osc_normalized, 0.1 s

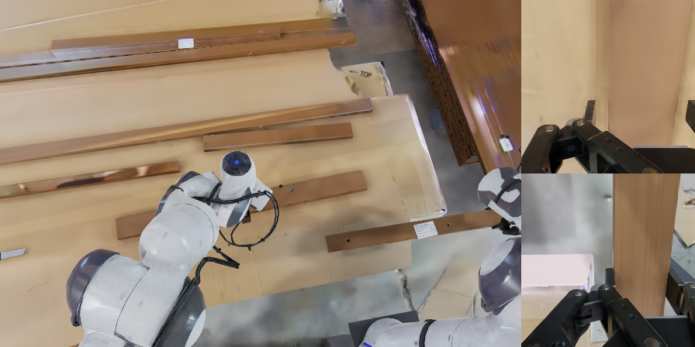R 278 -686 113, 0 0 -100, -100 2 0, 49. L 471 10 26, 0 0 -100, 100 3 0, 84. Camera 97 19 1260, 35 -6 -93, -18 -98 0

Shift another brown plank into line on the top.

[0.000, 0.000, 0.000, 0.000, 0.000, 0.000, 0.80, -0.011, 0.005, -0.005, 0.000, 0.000, 0.000, -0.89]
